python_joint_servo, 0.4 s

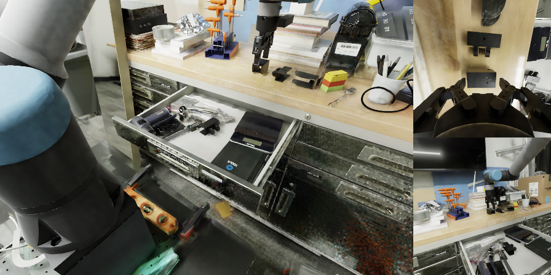R joints -187 -44 71 -117 -90 79, 765 43 53, 0 0 -100, -100 -8 0, 85. Camera -11 -295 339, 60 48 -64, 62 -79 -1
arm.servo_j([-3.260, -0.769, 1.233, -2.033, -1.573, 1.375])
arm.gripper.move(0.085)

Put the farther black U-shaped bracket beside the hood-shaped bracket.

arm.servo_j([-3.270, -0.972, 1.592, -2.189, -1.574, 1.420])
